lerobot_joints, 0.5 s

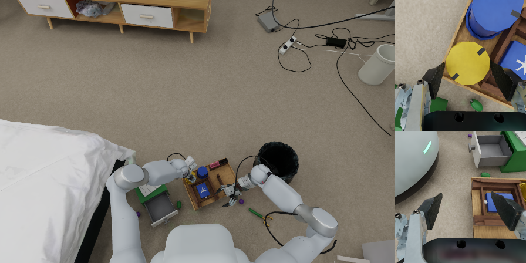R joints -15 39 -41 78 22 16 -68, 360 -115 230, -27 71 -65, 93 37 2, 76. L joints -27 -77 107 -69 -112 27 -6, 537 45 142, 18 -18 -97, -69 -72 0, 70. Camera 46 -5 1562, 50 0 -87, -3 -100 -1
{"right_j1.pos": -14.7, "right_j2.pos": 39.2, "right_j3.pos": -41.2, "right_j4.pos": 78.4, "right_j5.pos": 21.9, "right_j6.pos": 16.1, "right_j7.pos": -67.9, "right_grip.pos": 75, "left_j1.pos": -26.7, "left_j2.pos": -77.4, "left_j3.pos": 107.0, "left_j4.pos": -69.0, "left_j5.pos": -112.2, "left_j6.pos": 27.3, "left_j7.pos": -5.9, "left_grip.pos": 70}

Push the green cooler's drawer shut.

{"right_j1.pos": -14.7, "right_j2.pos": 39.2, "right_j3.pos": -41.2, "right_j4.pos": 78.4, "right_j5.pos": 21.9, "right_j6.pos": 16.1, "right_j7.pos": -67.9, "right_grip.pos": 76, "left_j1.pos": -30.2, "left_j2.pos": -75.5, "left_j3.pos": 106.4, "left_j4.pos": -73.8, "left_j5.pos": -113.8, "left_j6.pos": 28.6, "left_j7.pos": -7.8, "left_grip.pos": 72}
